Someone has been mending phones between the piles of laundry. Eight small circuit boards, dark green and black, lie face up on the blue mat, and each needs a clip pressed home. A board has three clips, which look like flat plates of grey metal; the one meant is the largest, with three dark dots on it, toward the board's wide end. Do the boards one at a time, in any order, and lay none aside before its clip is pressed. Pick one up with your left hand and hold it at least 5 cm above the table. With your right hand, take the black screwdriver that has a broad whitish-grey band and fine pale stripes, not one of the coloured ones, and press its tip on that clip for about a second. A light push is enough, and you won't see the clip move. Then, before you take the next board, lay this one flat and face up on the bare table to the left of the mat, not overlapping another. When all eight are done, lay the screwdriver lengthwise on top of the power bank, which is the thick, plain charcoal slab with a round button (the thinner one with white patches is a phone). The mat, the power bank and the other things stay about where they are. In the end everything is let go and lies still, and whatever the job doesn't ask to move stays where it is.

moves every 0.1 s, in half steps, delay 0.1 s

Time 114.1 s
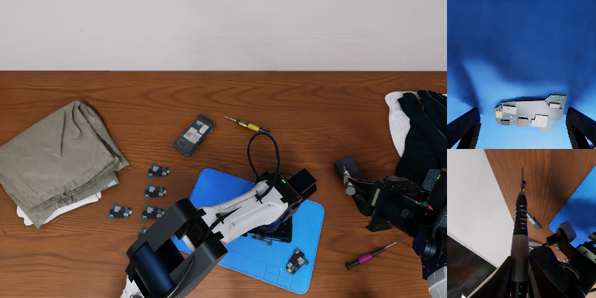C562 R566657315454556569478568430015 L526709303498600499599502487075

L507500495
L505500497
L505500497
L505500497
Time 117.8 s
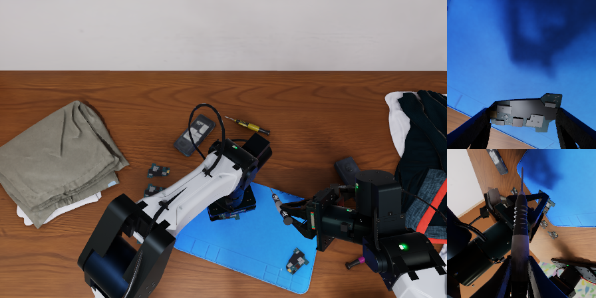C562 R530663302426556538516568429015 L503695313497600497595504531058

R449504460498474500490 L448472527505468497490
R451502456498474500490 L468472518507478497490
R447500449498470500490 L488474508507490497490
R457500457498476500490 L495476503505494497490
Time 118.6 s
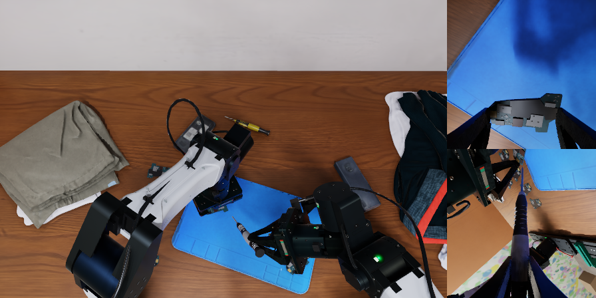C562 R514663286418556513537568437015 L497694316497600498590503544058

R481488533 L495486503
R483482535 L497496504
R484478540506496503490
R486484540507496505490
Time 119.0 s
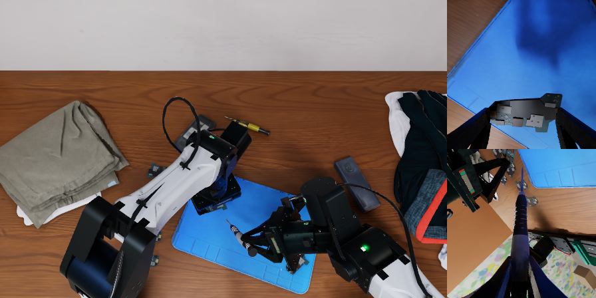C562 R511665288419558509540566436015 L496692317498600499589502546058

R488488541505496505490
R490490533505496505490
R488486530505494505490
R489486526505496505490
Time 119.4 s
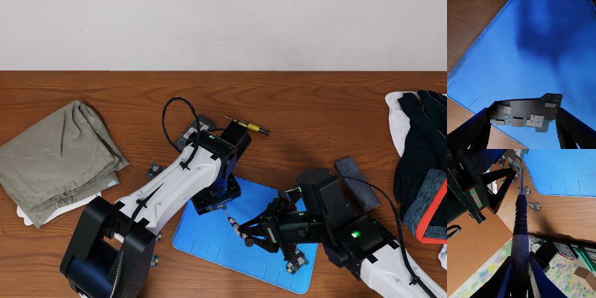C562 R510666293419558509540566436015 L496692317498600499589502546058

R489486526505496505490
R489486526505496505490
R489486526505496505490
R489486524505496505490
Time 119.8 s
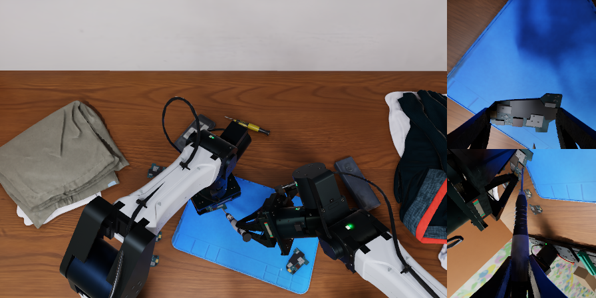C562 R509668295419558509540566436015 L496692317498600499589502546058

R492482519505496505490
R493480517505498505490
R493478515505498505490
R493480513505498505490
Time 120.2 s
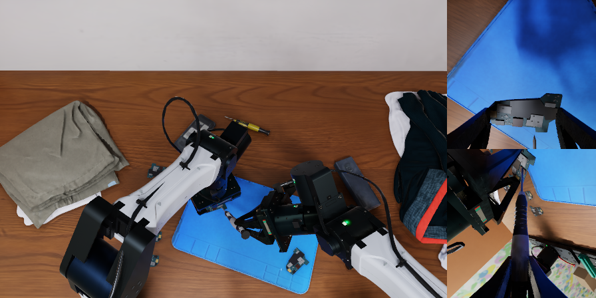C562 R509668296419558509540566436015 L496692317498600499589502546058

R493480513505498505490
R493480513505498505490
R496484509
R499492506
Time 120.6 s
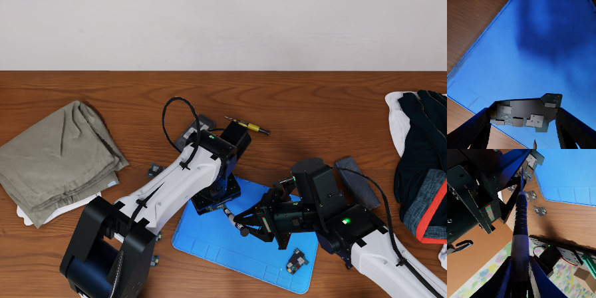C562 R508666298418557510540568438015 L496692317498600499589502546058

hold
hold
hold
hold
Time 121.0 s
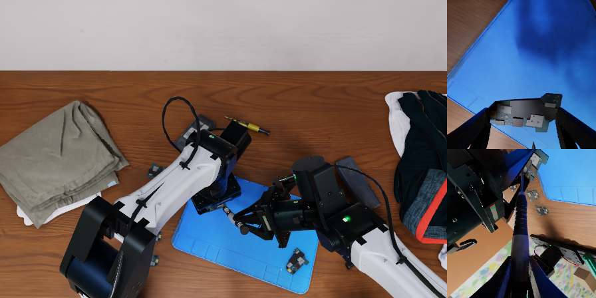C562 R508666298418556509539568438015 L496692317498600499589502546058

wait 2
R505516497
R509532496
R510542492
R511550484491500496490
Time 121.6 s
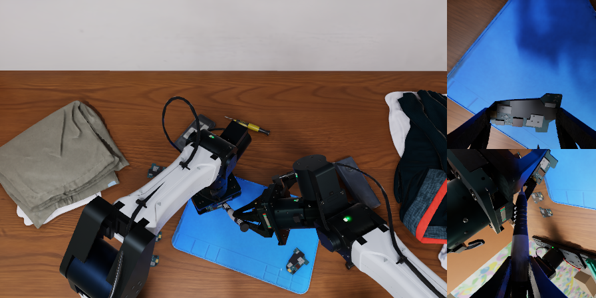C562 R508665299417554512538571441015 L496692317498600499589502546058

R510546481491498496490
R510542480493500497490
R510536481494500497490
R508530481493500497490
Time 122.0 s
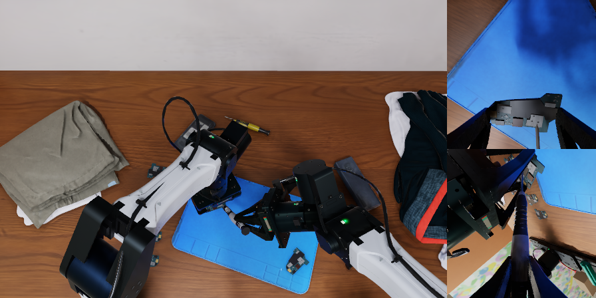C562 R509669299417555511538570440015 L496692317498600499589502546058

R507522485494500497490
R507520487494500497490
R507520485494500497490
R507520487494500497490
R504516489
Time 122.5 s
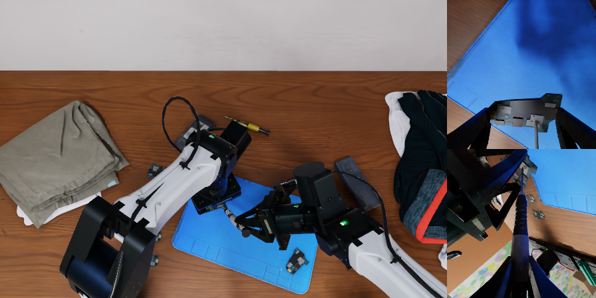C562 R509671298417555510539570440015 L496692317498600499589502546058

R504514489
R504514491494500497490
R503512493494500497490
R503512494494502497490
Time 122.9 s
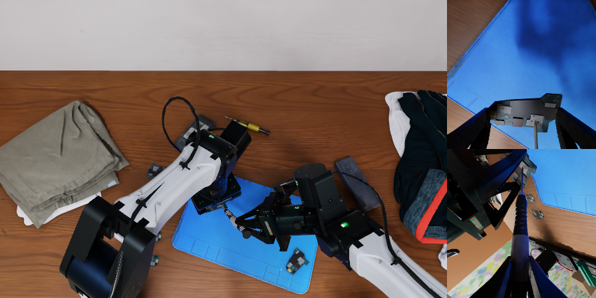C562 R509671298417555510539571441015 L496692317499600499589502546058

R503510494494502497490
R504484491494502497490
R506458489
R519452473498508500490
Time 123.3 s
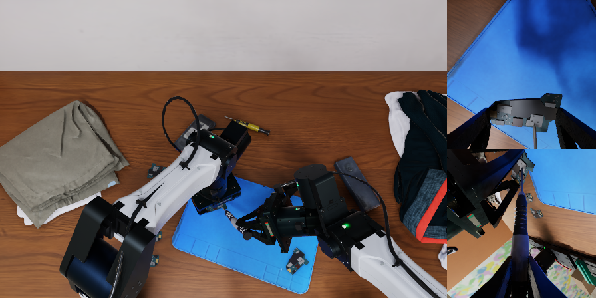C562 R510670296417556509540569439015 L496692317499600499589502546058

R531450463506512503490
R533448468513514505490
R540458506511520504490 L469500494502506502490
R546472545510528502490 L441502489502510502490
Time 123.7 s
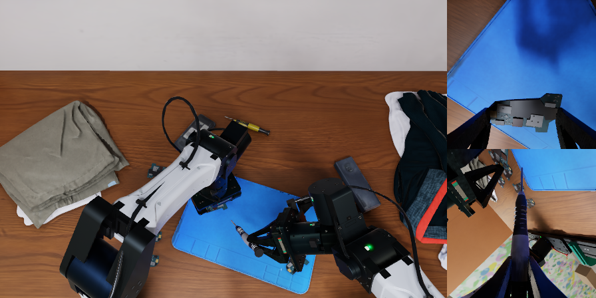C562 R515667288419557510538565434015 L496692317499600499589502546058

R553480565510534500490 L414504480500514502490
R536480548510524500490 L433508479500514502490
R540478546512524500490 L433512475497518504490
R551476553512528502490 L428518472497520504490
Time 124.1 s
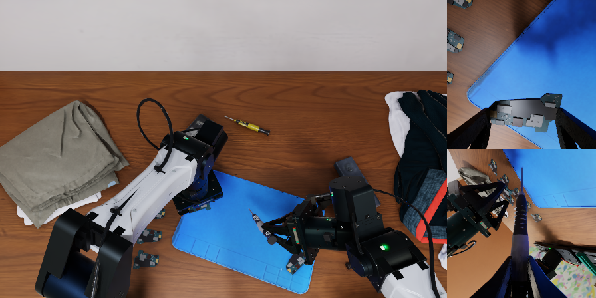C562 R523667294422558522527564429015 L485691316500600500590500543058

R562476561512532500490 L414518469495520503490
R568472560512534500490 L410518471497522504490
R573468557512534500490 L412520469498526502490
R571466552513532498490 L418522470495526503490
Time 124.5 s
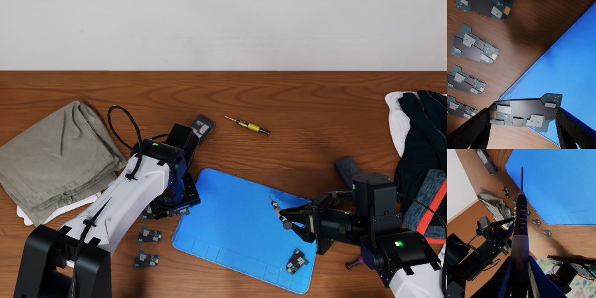C562 R533667302427558536514564425015 L472691314500600500593500538058

R572460548513532498490 L422524469495526503490
R577452547515532499490 L424526469496526501490
R577446547517532497490 L427526468496526501490
R579438544519532496490 L429528468496526501490
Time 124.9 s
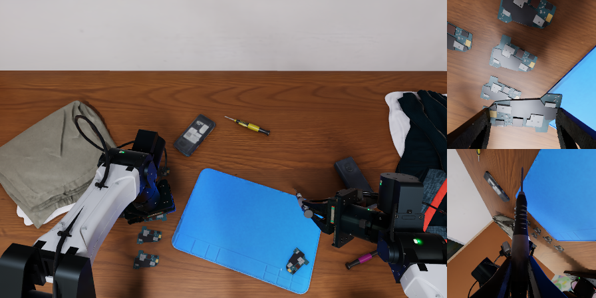C562 R546668307436560548498562421015 L459693311500600500595500530058

R582432542519532496490 L431530468496528501490
R582434538520532494490 L435532469496528501490
R585434535520532494490 L439534468496530501490
R588436529518532493490 L441536468496530501490
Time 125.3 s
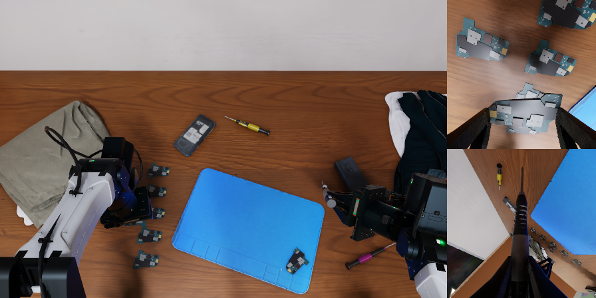C562 R559665311446559560484562423015 L447696309500600501597500522058

R587434525518532491490 L443538467494530501490
R588434519516530491490 L453542471494532501490
R589434515516530491490 L462548472494534501490
R585436512516530489490 L471550470492532500490
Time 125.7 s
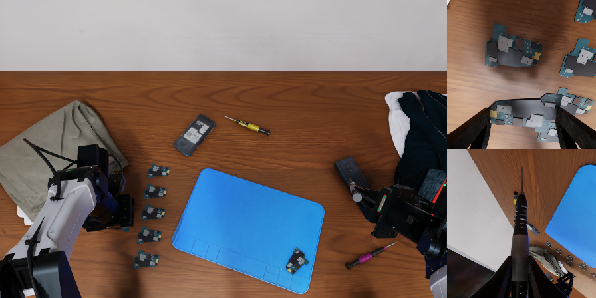C562 R574662313460560570467562429015 L437700308499600504600500510058

R559442513516518489490 L484544468488526498490
R549446509514516488490 L495542471488518498490
R548446507514514488490 L503540476490512498490
R550446505514516488490 L507540475490506498490
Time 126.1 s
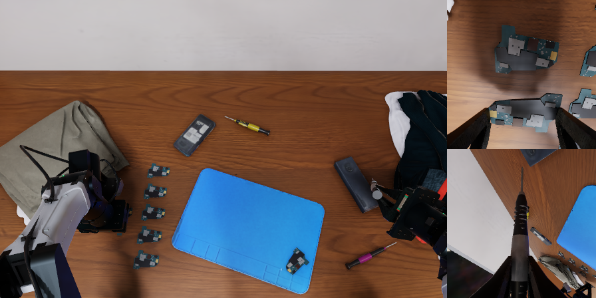C562 R581660312468559574460562433015 L434703307499600504600501501058

R544446506515512487490 L507538473488504498490
R537446507515510487490 L507534473489502496490
R533446508513508486490 L507532475491502496490
R531446508513508486490 L507532475491502496490
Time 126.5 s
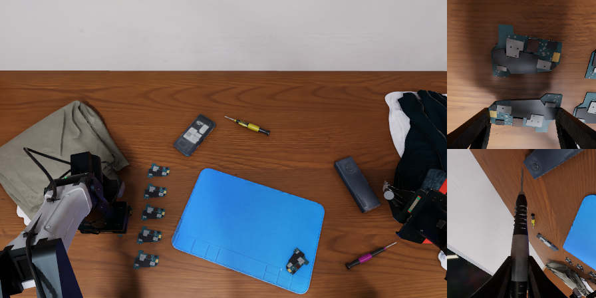C562 R587659311473559576455562436015 L434705307499600504600501499058

R533448508513508486490 L507532475491502496490
R533450508513508486490 L507532475489502496490
R531452508513506486490 L507530475489502496490
R525452509513504486490 L507528475491502496490
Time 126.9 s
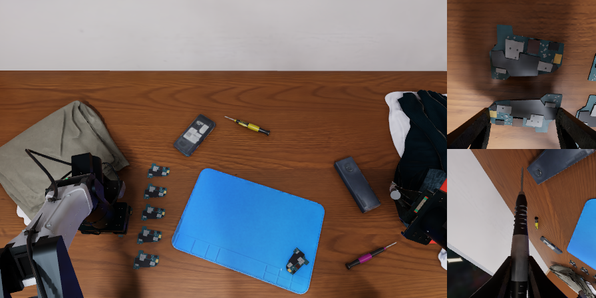C562 R589658311476559577453563438015 L434706307499600503600501499058

R519454510512502488490 L506524477491500496490
R514454511513500486490 L507524475491500496490
R514454511512500488490 L507524475491500496490
R514454511512500488490 L507524475491500496490
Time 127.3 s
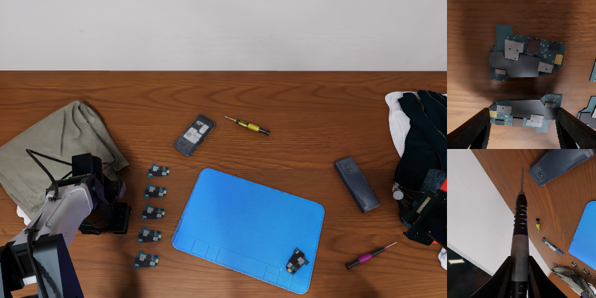C562 R590658311477559578452563438015 L434707307499600503600501499058

R514454511513500486490 L506518481493500497490
R511464508510500490490 L504510489
R507478505506500491490 L503504496
R506486503505500493490
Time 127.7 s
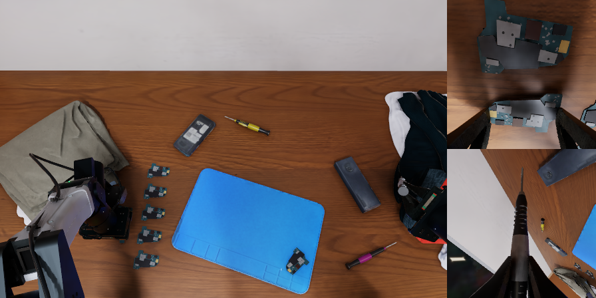C562 R591654312479557579454566441015 L435710304500600499600500499058

R504492503
R502496500
hold
hold
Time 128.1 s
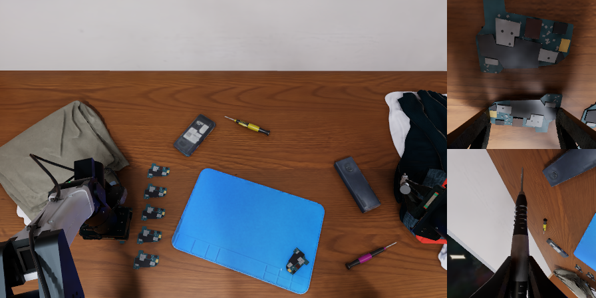C562 R592652312481556581456568442015 L435710304500600499600500499058

hold
L500500500500500500519
L502500500500500500519
L502470498500500500512
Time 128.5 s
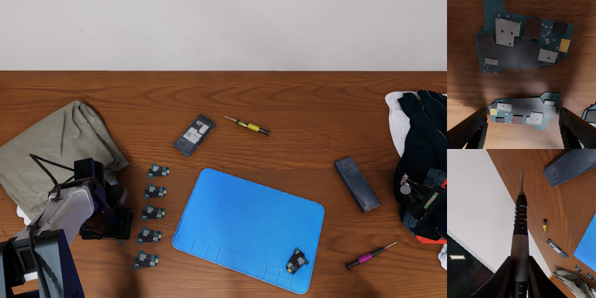C562 R592652312481556581456569442015 L435710304500600499600500499069

L504440499
L528424503504516501500
L546416525516532503500
L565424521514546503500
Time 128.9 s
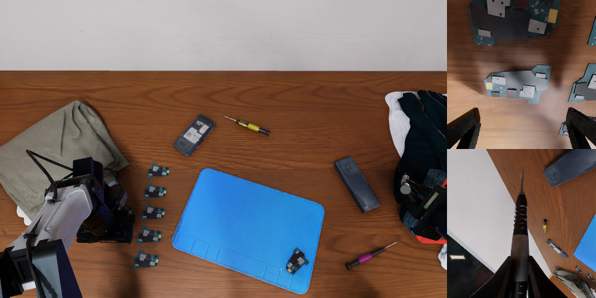C562 R592652312481556581456569442015 L437704300501600494600499496075

L571428514512550502500
L571430512512550500500
L573428512512550500500
L575428510512550500500
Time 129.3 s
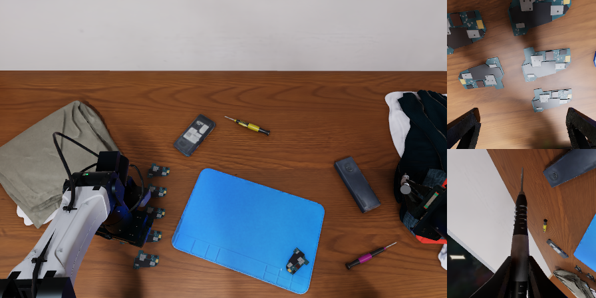C562 R592652312481556581456569442015 L449695299500600494595499470075

L577428511513552498500
L580436507513550498500
L584446506511550498500
L560460505509534498500
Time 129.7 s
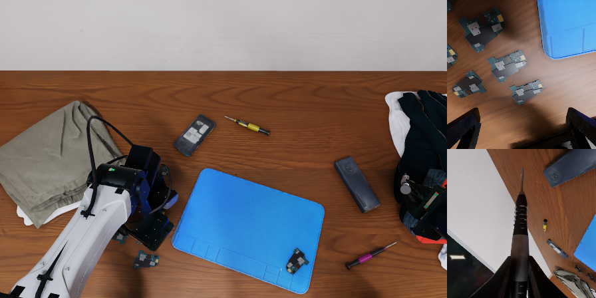C562 R592652312481556581456569442015 L462688298499600496583499445075

L562470504509534498500
L572476497507538497500
L561478499507532497500
L563484500505532497500
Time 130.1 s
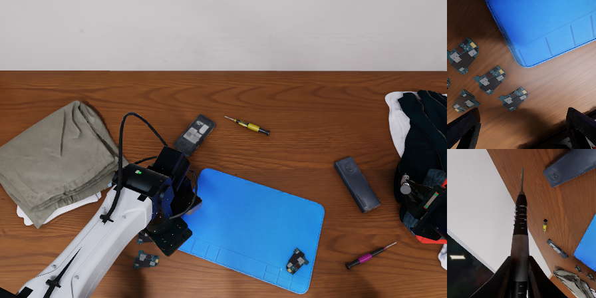C562 R592652312481556581456569442015 L472685297499600498571499429075

L574486498505538497500
L563486500505532497500
L567488499505534497500
L580488499505538497500
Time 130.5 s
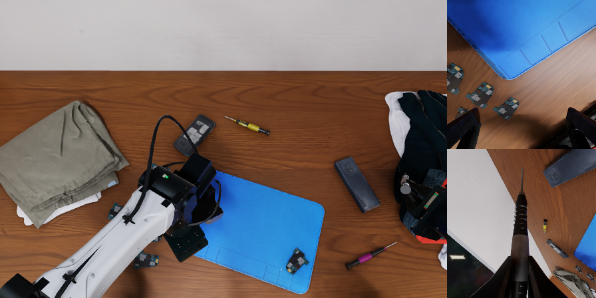C562 R592652312481556581456569442015 L481686295498600497557499418075

L567488501505532497500
L571490501505534495500
L579492501507538495500
L569492501507532495500
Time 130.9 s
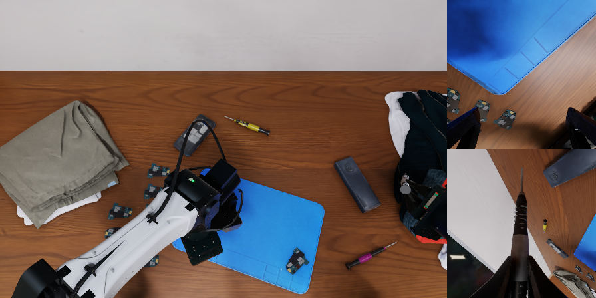C562 R592652312481556581456569442015 L490687293497600497542498409075

L570494497505534495500
L578494497505540495500
L569492501505534495500
L572496497505536495500
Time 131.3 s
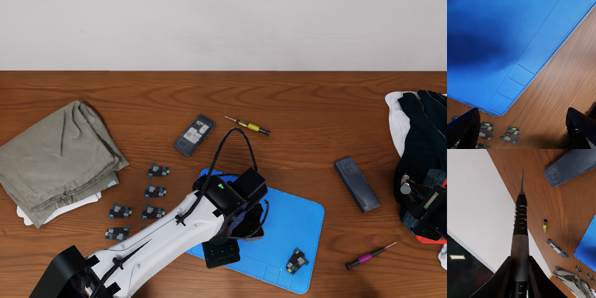C562 R592652312481556581456569442015 L501689291497600497524498403075

L582498497505540495500
L570494497505534495500
L572498495503536494500
L580498495503540494500
